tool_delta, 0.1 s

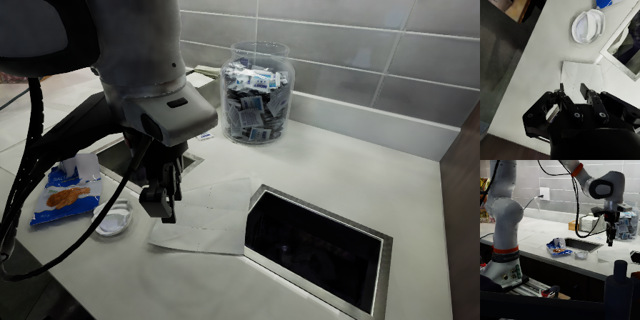R -107 300 263, -2 100 0, -1 0 100, 44. Camera 399, 1 61 79, 100 -2 0

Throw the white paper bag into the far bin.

R473489532500498509501
